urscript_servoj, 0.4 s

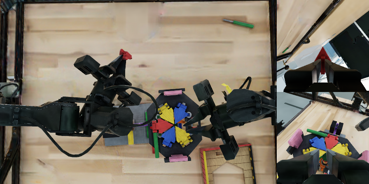R joints 0 65 47 -18 -18 163, -52 -108 221, -31 76 -57, 91 40 5, 13. L joints -4 97 65 -19 -61 -10, 122 62 205, 85 -38 -38, 53 65 54, 7. Camera 3 -4 870, 5 3 -100, 0 -100 -3
servoj([-0.0039, 1.1365, 0.8203, -0.3176, -0.3110, 2.8487]) # right
rq_move(214) # right
servoj([-0.0728, 1.6973, 1.1347, -0.3267, -1.0604, -0.1806]) # left
rq_move(232) # left

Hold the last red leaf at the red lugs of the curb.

rq_move(215) # right
servoj([-0.0873, 1.6940, 1.1234, -0.2975, -1.0900, -0.1434]) # left
rq_move(255) # left
